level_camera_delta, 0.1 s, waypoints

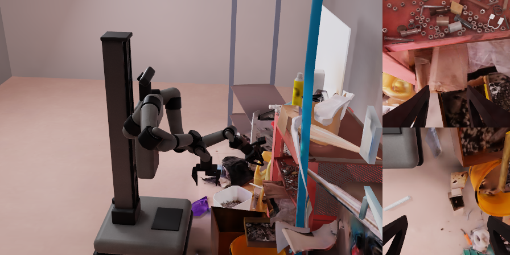R 74 1227 1949, 3 100 -2, 99 -3 -12, 89. L 365 1222 2150, 73 68 -7, -11 3 -99, 41. Camera 1273, 0 43 90, 100 0 0

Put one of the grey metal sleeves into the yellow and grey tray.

L532503489501501502499
